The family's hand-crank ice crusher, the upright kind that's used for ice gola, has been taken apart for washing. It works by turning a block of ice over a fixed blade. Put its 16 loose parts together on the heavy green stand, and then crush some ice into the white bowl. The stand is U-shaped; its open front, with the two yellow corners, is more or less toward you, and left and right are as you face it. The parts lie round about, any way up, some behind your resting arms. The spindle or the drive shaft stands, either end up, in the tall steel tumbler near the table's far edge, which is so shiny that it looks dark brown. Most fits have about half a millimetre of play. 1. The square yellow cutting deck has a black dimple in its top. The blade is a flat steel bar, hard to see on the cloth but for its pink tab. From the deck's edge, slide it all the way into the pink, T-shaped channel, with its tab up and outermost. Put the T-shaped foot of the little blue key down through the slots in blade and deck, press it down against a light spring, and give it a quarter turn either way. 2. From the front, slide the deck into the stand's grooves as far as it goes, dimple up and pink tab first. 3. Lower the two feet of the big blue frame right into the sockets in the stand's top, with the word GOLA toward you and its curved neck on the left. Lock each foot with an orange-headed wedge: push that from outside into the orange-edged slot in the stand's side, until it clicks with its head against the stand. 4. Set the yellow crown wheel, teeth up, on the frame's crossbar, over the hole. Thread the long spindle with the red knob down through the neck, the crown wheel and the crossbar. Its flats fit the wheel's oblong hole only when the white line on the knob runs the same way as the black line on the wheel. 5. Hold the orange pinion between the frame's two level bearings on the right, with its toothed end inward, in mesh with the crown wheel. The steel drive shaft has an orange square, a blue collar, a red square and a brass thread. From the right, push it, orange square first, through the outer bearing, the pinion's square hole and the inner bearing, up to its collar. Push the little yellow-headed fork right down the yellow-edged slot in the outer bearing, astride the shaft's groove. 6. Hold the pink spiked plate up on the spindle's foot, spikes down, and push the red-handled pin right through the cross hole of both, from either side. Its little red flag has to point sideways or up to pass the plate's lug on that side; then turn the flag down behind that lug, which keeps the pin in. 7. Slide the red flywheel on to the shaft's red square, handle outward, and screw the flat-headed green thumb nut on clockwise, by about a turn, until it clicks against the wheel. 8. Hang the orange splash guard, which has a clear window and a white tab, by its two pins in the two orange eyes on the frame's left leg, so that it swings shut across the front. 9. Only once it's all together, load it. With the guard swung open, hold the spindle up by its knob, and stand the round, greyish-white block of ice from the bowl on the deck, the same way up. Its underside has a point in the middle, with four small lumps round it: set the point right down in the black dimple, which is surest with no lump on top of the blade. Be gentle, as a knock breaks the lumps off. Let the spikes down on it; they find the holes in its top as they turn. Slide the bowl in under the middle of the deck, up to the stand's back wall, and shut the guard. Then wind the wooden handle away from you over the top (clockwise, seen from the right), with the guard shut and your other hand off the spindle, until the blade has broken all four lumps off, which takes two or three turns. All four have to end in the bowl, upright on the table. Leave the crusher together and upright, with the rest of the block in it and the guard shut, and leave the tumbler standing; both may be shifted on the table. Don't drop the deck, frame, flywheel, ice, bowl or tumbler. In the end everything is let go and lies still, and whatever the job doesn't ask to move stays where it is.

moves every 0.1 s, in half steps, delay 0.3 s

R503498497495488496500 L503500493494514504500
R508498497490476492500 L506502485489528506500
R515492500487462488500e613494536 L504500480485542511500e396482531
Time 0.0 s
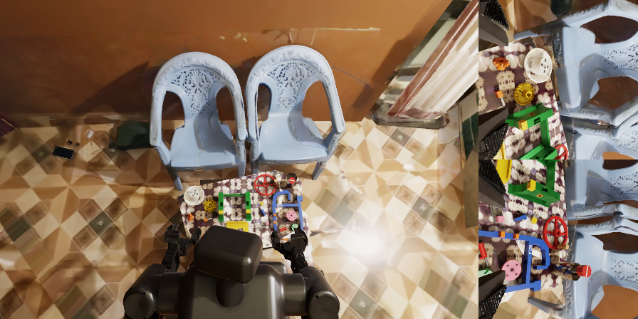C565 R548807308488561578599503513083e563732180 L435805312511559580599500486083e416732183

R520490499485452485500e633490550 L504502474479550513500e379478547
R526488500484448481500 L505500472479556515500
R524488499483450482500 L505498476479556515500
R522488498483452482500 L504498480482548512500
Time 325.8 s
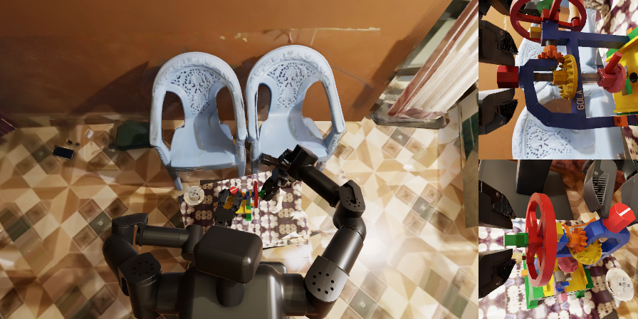C565 R524798341451574454497551586029e589716300 L490781344526534590404499528032e391737284

R512490492554494516518
R502494484558492517518
R505498483560494516529
R504498480560494518521
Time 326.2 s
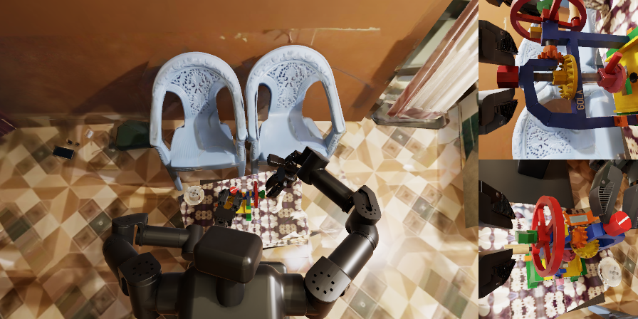C565 R528794345447580472495530595030e599713292 L490781344526534590404499528032e391737284

R505500478560494518516
R507502479559494515508
R504502476556494517500
R503504477558496517500e518500440
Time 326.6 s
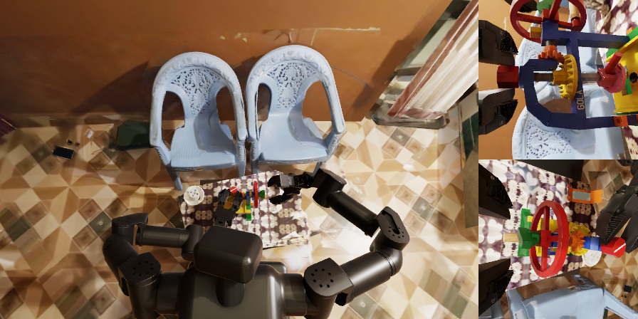C565 R530793344436576511491478597060e614710272 L490781344526534590404499528032e391737284

R503506477558496517500e511508453
R501506477556496517500
R503506482549498513500
R501508483541498510500
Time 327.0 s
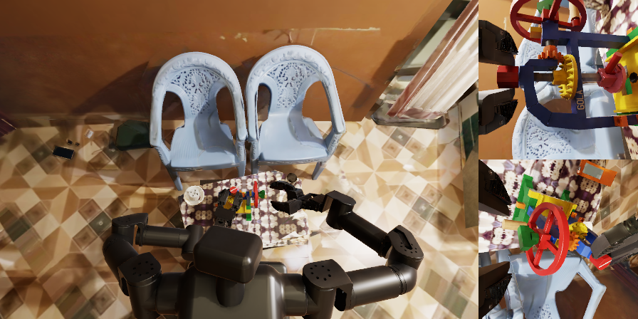C565 R530792342427556539493437577063e619710260 L490781344526534590404499528032e391737284

R498508488529498508500
R497506490519498506500
R502504496509500504500
R501506498
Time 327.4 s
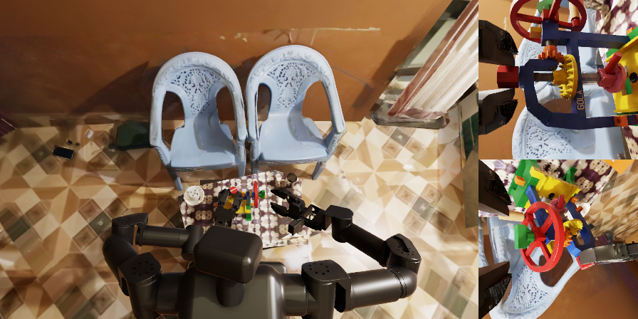C565 R530792340423537552498417556063e619712257 L490781344526534590404499528032e391737284

R498504499
hold
hold
R489506506
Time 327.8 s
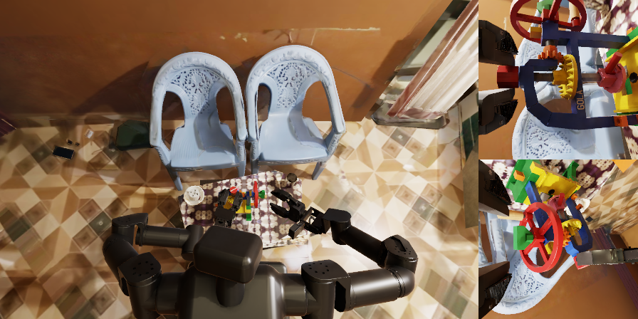C565 R530792339422531554500414550063e618714257 L490781344526534590404499528032e391737284

R478512512501498498500
R471516518
R469516524
R475510520
R485506515
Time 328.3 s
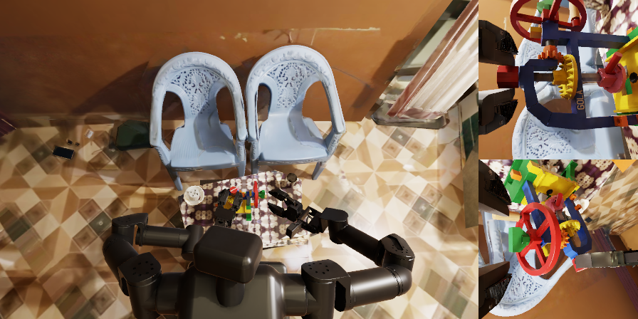C565 R527794340422532553499414550063e617716259 L490781344526534590404499528032e391737284

R493504512
R494502510
R497500507501500498460
R502500505501500498460
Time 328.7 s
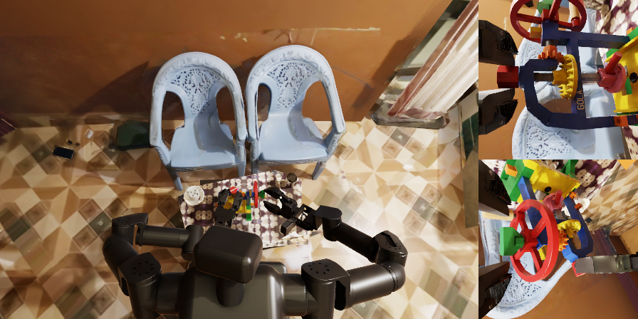C565 R522796343421532553499414550063e615720261 L490781344526534590404499528032e391737284

R501498503500500500460
R501502498498500499460
R501502498498500499460
R501502498500500500460
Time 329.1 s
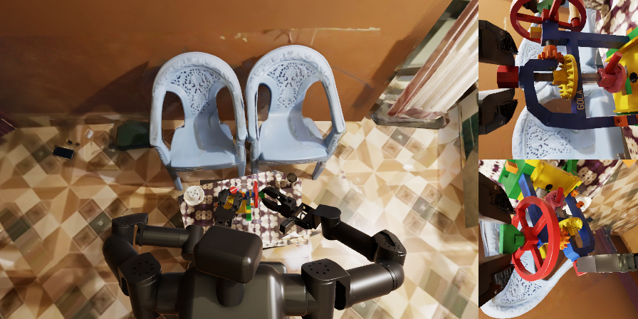C565 R522796344422532553499413550042e615720262 L489781344526534590404499528032e391737284

hold
hold
hold
hold
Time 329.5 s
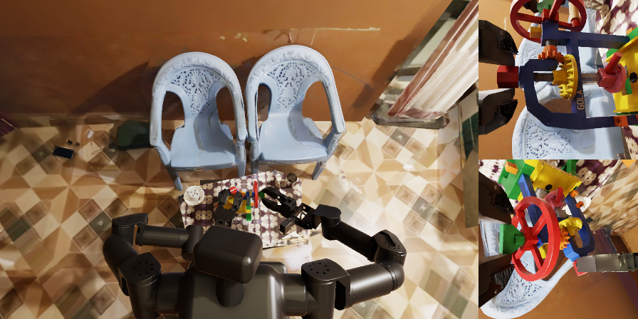C565 R522796344422532553499414550042e615720262 L489781344526534590404499528032e391737284

R499502497486500498490
R495502496468500500490
R495502496463498500490
R495502496464498498490
R497502497464498498490
R500500496464498498490
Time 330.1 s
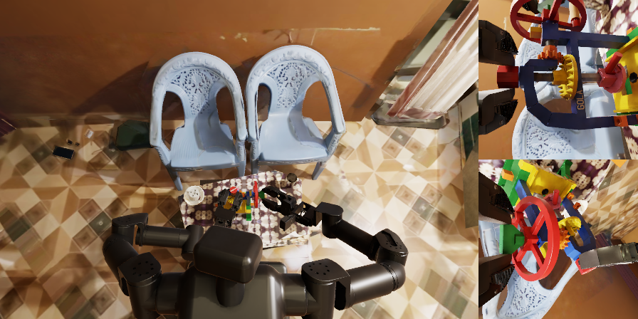C565 R522796344422539549500422562042e615719262 L489781344526534590404499528032e391737284

R499500497464498498490
R499502497464498498490
R496502498464498498490
R494502498464498498490
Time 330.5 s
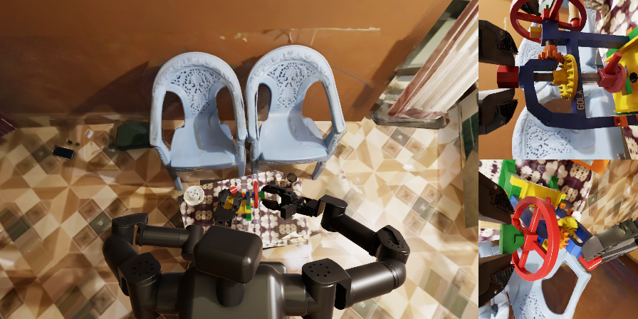C565 R522796344422551536499441581042e615717264 L490781344526534590404499528032e391737284

R494500498464498498490
R497500497464498498490
R497500497464498498490
R497500497463500500490e482516523
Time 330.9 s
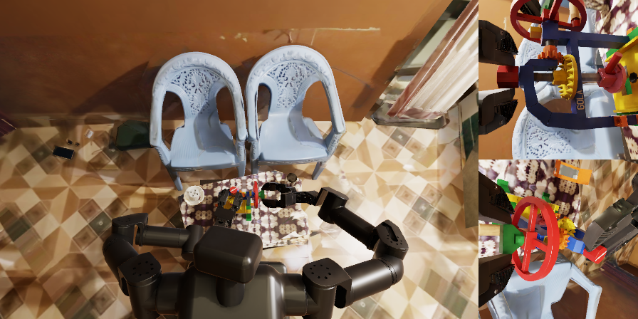C565 R522796344422559521498464593042e614717268 L490781344526534590404499528032e391737284

R497500497461500499490e479520526
R500500500500500500490
R500500500500500500490
R500500494491500501490
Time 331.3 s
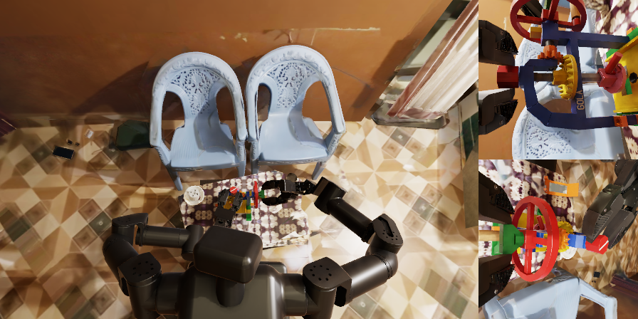C565 R522796343423563505498490599042e611718273 L490781344526534590404499528032e391737284

R501500498494500500490
hold
hold
R501500498498500499515 L500500500500500500515
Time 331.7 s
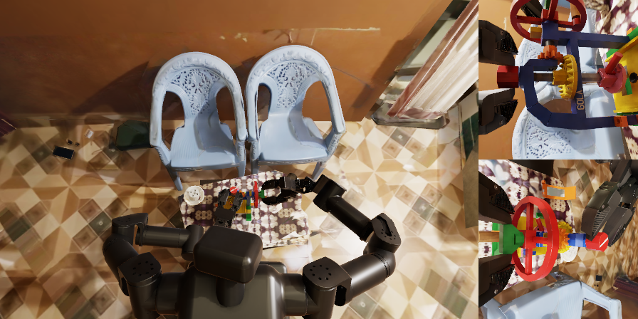C565 R522796343423563503498493600042e610719273 L490781344526534590404499528032e391737284

R501500498498500499515 L500500500500500500515
R501500498500500500513 L500500500500500500514
R500496500500500500507 L500502500500500500507
hold
hold
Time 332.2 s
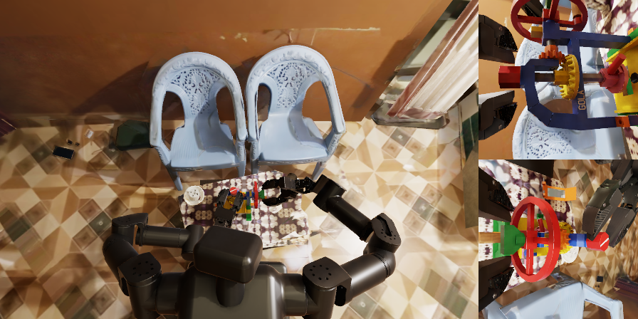C565 R522797343423564503498494600051e610719273 L490780344526534591404499528042e391737284

R499496502
R499496502
R512488503 L492494477
R523480503 L487488458
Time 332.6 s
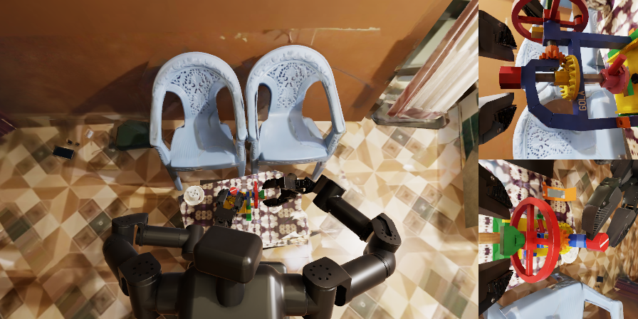C565 R522797343423564502498494600055e611719273 L490780344526533591404500528046e390737284

R531472504 L480496453494498498500
R532468502 L476506458490494494500
R525474502 L476520464482488486500
R516480502 L474536468475482483500
R506488502 L469554470463476474500
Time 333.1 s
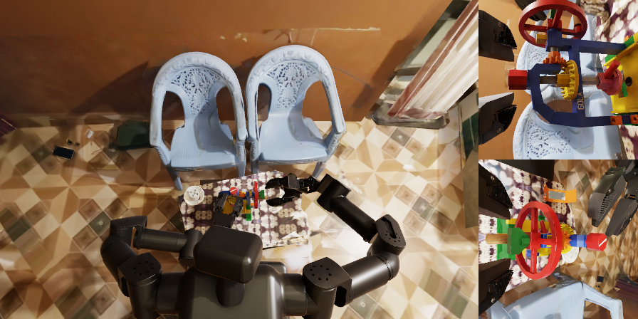C565 R527793342423564502498494600055e612717272 L488778337526534590404502527046e389737282

R502492505 L469562470455472467500
R498494504 L465568468454470464507
R498496504 L465566468454470464507e484514450
R499496502 L464568466454470466508e481508451
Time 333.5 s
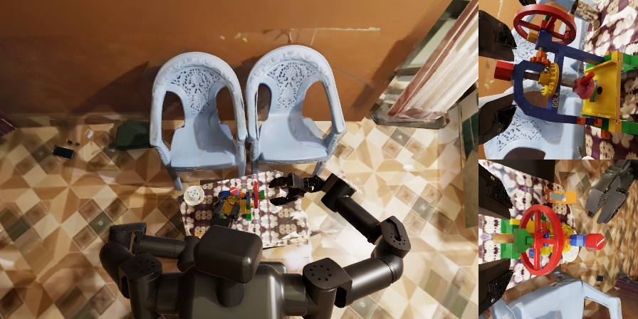C565 R530791342423564502498494600055e614715270 L484787330521551583404527508046e387740276

R499496502 L464566466454468466505
R499496502 L466566467454470466506
R501496503 L466566467454470466500
R501496503 L464564468454470466506
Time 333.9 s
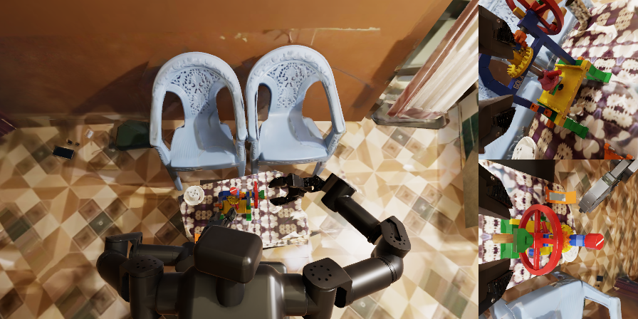C565 R530790342423564502498494600055e614715270 L480798324522568570414547481053e385742269

R499498502 L464562468454470466500
L463560470455470467506
L465560470455470467500
L465562468454470466506
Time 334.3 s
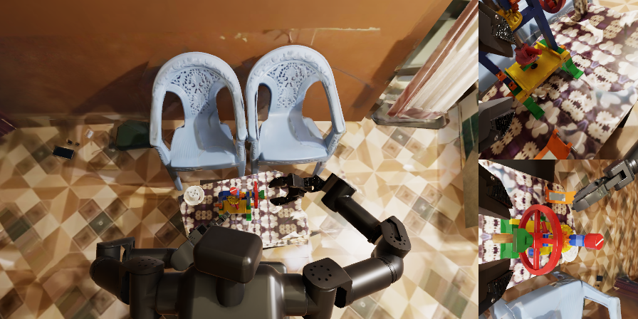C565 R530790342423564502498494600055e614715270 L475811317530581550435556448058e380739263

L462562471454468466500
L461560473455468467506
L459562472455470467500
L459562472455470467506
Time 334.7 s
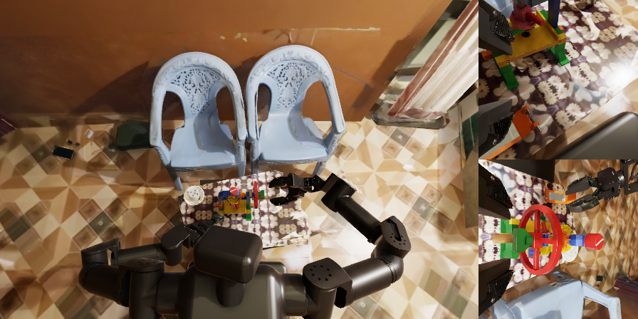C565 R530790342423564502498494600055e614715270 L471823310545585529463547420064e374733259

L459564474455470467500e505514476
L465556475460474471505e513524479
L476550475466476473500
L486534481476482479500
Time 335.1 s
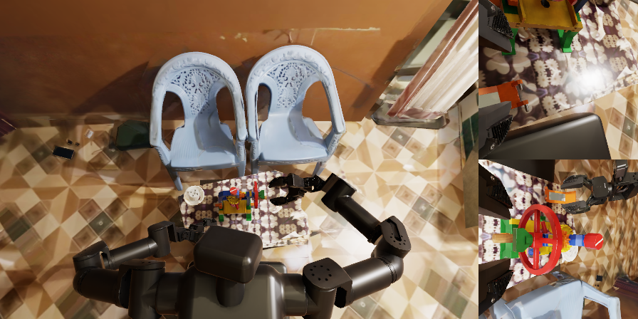C565 R530790342423564502498494600055e614715270 L466835304562578514491524403069e372732255

L488526487481488488500
L496510494490496494500
hold
hold
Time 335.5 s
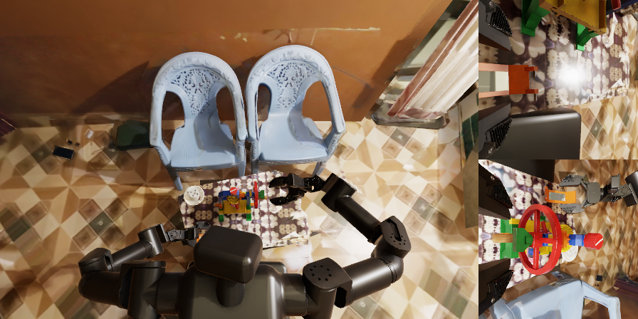C565 R530790343423564502498494600055e614715270 L462843300572569508508503400073e375736253

hold
hold
hold
hold
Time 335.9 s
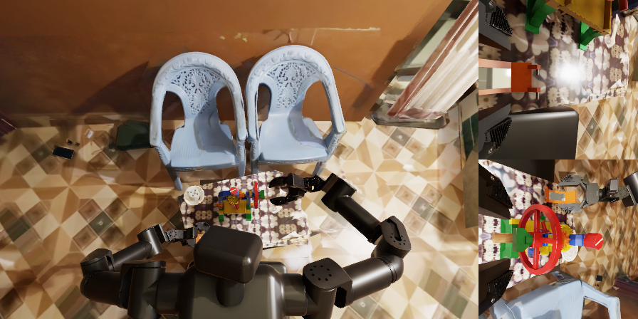C565 R530790343423564502498494600055e614715270 L461844300573568507509500400073e376738253

L510510502
L521520502
L530530501
L532534502
L524526504
L516518502
L508512501
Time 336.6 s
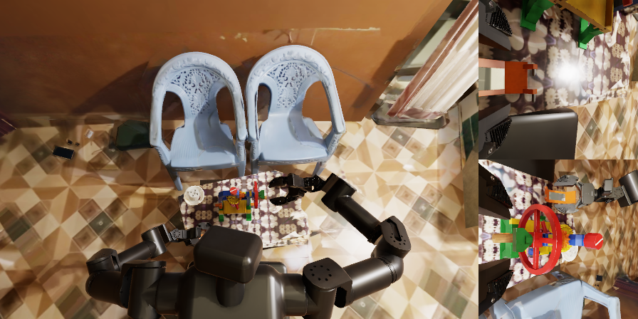C565 R530790343423564502498494600055e614715270 L465848300574567506509500400073e379741253

L506508500
L502504501502500501460
L500502500502500501460
L499502497500500500460
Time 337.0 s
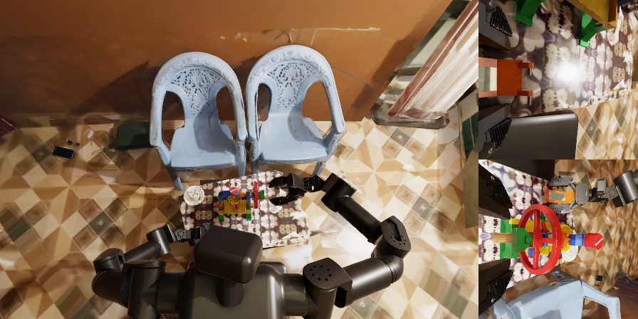C565 R530790343423564502498494600055e614715270 L469851301574567506509500400073e383745254

L499502497500500500460
L499502497500500500460
L500502496500500500460
hold
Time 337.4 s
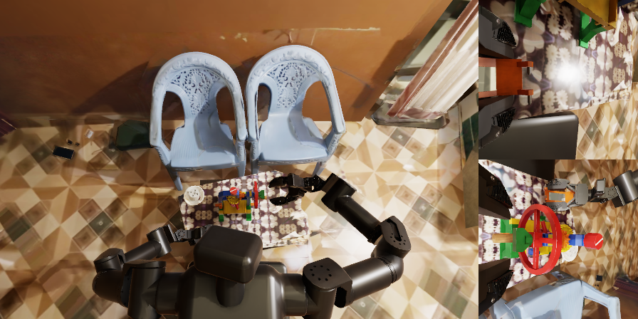C565 R530790343423564502498494600055e614715270 L469852301574567507509500400052e383745254

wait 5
L499488497
L499474497
L495464502
L492462508
L493468506
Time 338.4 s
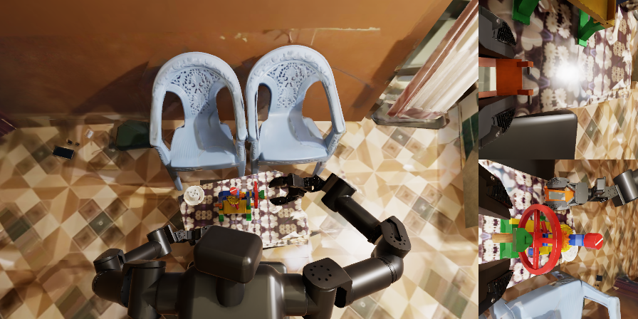C565 R530790343423564502498494600055e614715270 L470850300574567507509500400052e382744254

L493476506
L491488505
L493494506
L493498506
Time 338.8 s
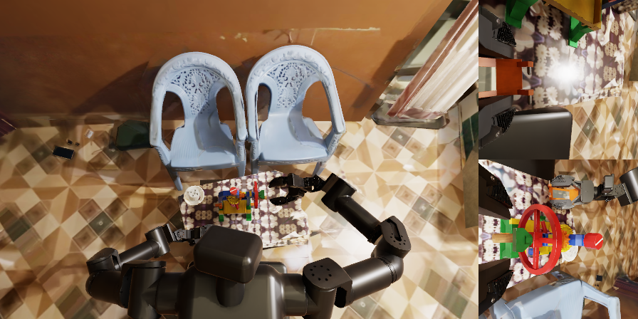C565 R530790343423564502498494600055e614715270 L470844300574567507509500400052e379741253

L493498506
L493498506
L493498506
L493498506
L496498505
hold
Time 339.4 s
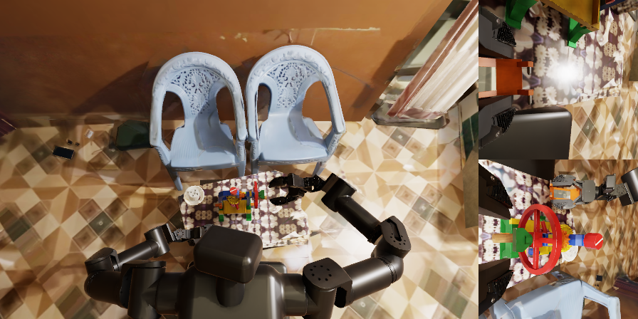C565 R530790343423564502498494600055e614715270 L470843300574567507509500400052e378740253

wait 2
L500492511513496505490
L499484519528492511490
L498476521541490517490
L495472522548488520490
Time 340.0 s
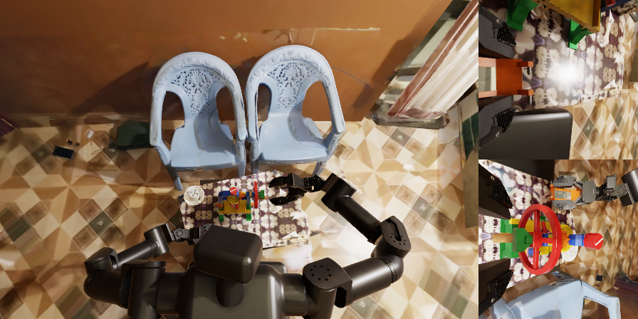C565 R530790343423564502498494600056e614715270 L469843301573567509510502401052e377739253

L498468521550486521490
L501468520550486521490
L502468520552486521490
L504470521552486521490
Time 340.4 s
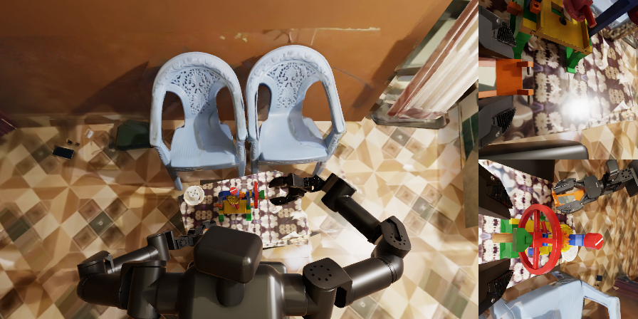C565 R530790343423564502498494600056e614715270 L467837310560568542518540410052e375736249

L511468520551486519490
L509468521551484519490
L508468523550484521490e558558459
L508470523550484521490e566558460
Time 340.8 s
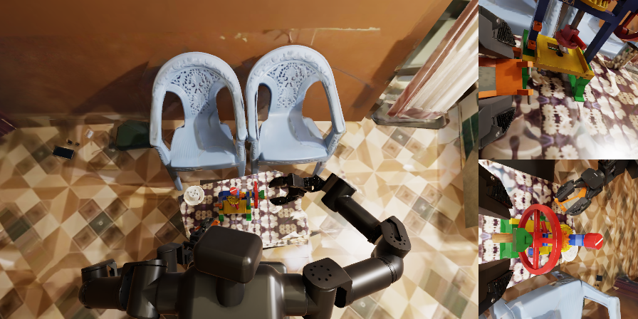C565 R530790343423564502498494600056e614715270 L465831316545557569517570431052e377739244

L505470524553484519490
L505472526552484521490
L506476528546486519490
L507476531543486518490
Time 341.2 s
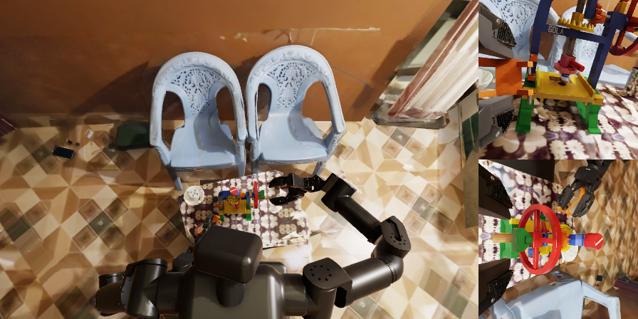C565 R530790343423564502498494600056e614715270 L464822324527527592509595469052e390751238

L503484534528492511490
L506492533511496505490
L503494529
L507494525
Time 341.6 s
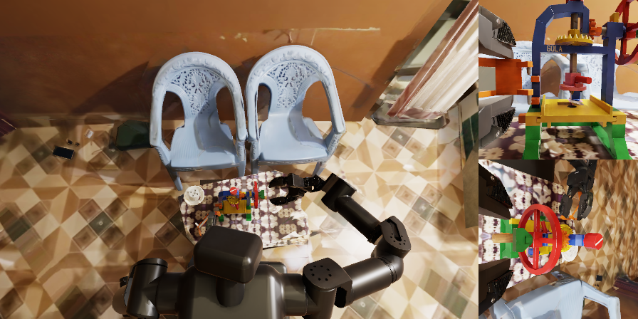C565 R530790343423564502498494600056e614715270 L464818329517505598499600495052e401758236

L507496514
L508498506
L508500501
L506498500
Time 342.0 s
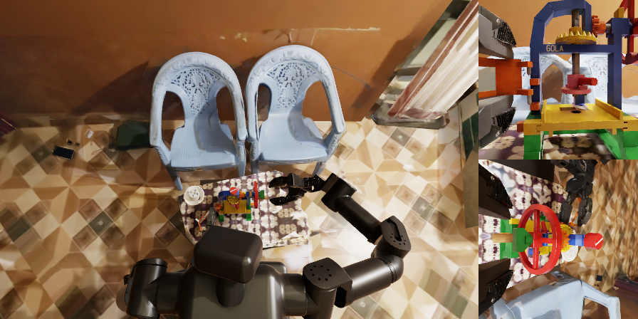C565 R530790343423564502498494600056e614715270 L464817334516502599497600499052e403760239

L506498500
L506498500
L506498500
L506500500
L506498500
L504498500
L504498500
L504500500
L504500500
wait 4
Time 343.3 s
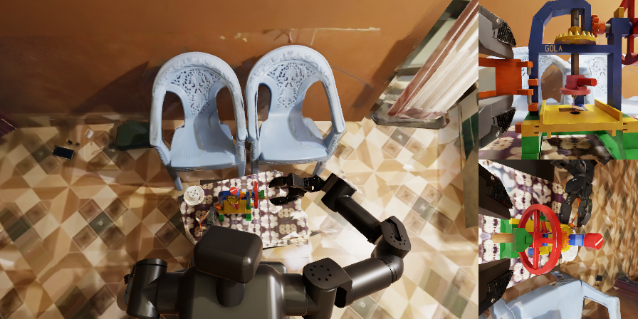C565 R530790343423564502498494600056e614715270 L464817334516502599498600499052e404760239

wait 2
L502498505
L502498512500502500490
L503498519
L501500520500502500490
L498502516
L496502516
L495502511
L496502509
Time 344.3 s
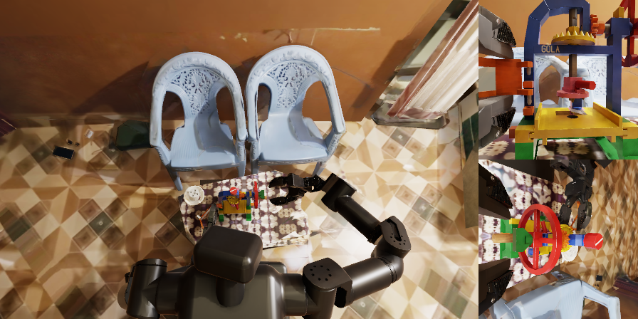C565 R530790343423564502498494600056e614715270 L466817338517501598499600499052e404760241

L498504506
L498502504
hold
hold
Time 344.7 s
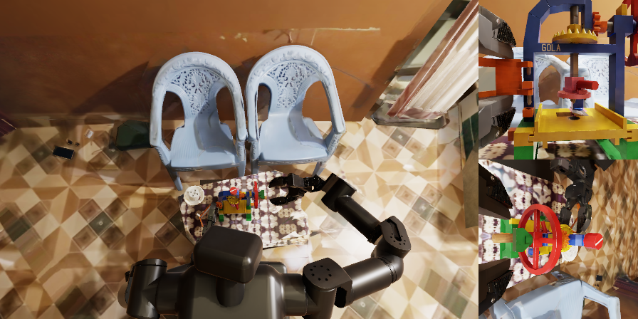C565 R530790343423564502498494600056e614715270 L465817339518501598498600499052e404760242

hold
L498504499
L498508499
L498510499
L498512499
L499512502
L499514502
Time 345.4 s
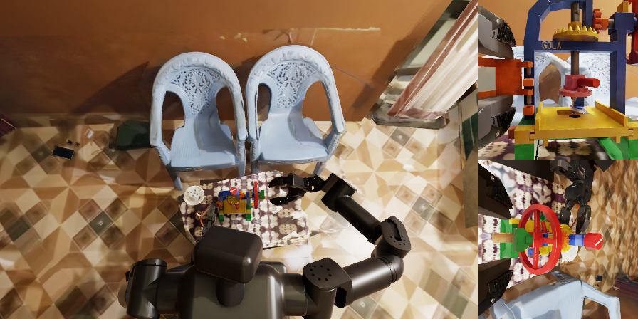C565 R530790343423564502498494600056e614715270 L465818340517502598498600499052e405760242

L500516500
L500500500500500500490
L500500500500500500490
hold
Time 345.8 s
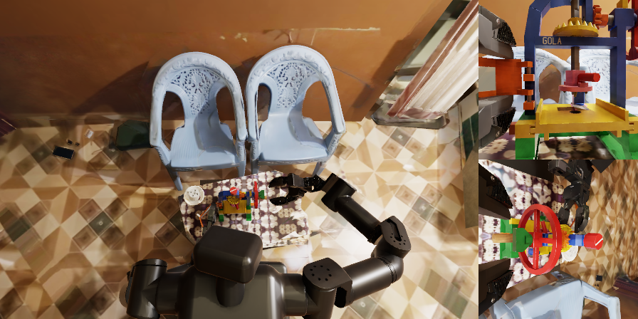C565 R530790343423564502498494600056e614715270 L465820340517501598498600499052e406761242

hold
hold
hold
L500504500
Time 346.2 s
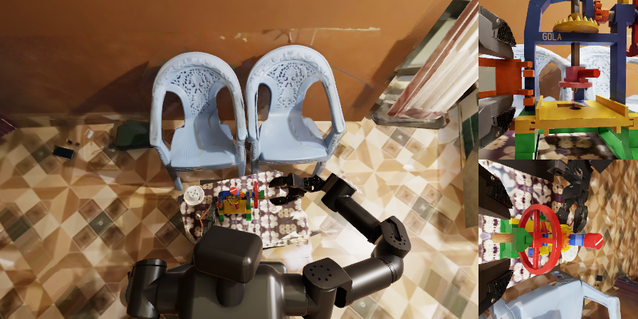C565 R530790343423564502498494600056e614715270 L465821340517502598498600499052e406761242

L500508500
L500510500497498501490
L499508502
L499506502
L500500500
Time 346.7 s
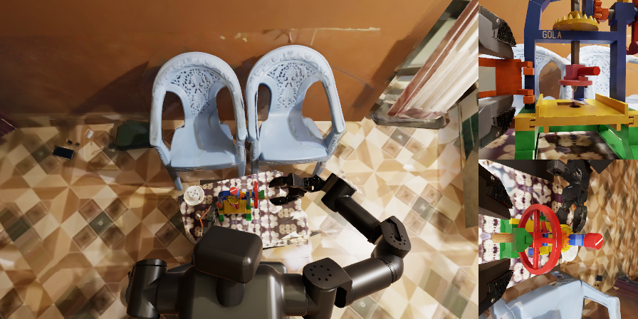C565 R530790343423564502498494600056e614715270 L465822340517502598498600499052e407761243

L500500500500500500490
hold
hold
hold
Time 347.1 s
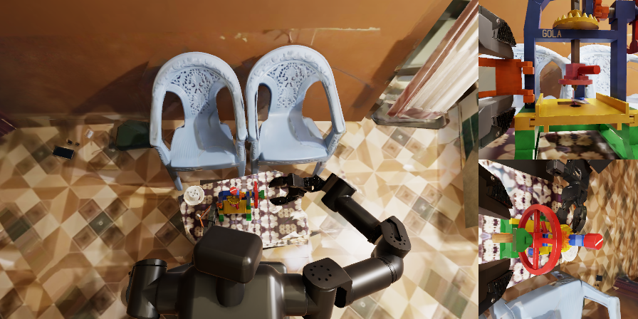C565 R530790343423564502498494600056e614715270 L465822340517502599498600498052e407761243

hold
L500500500500500500516
L500500500500500500516
L500500500500500500514
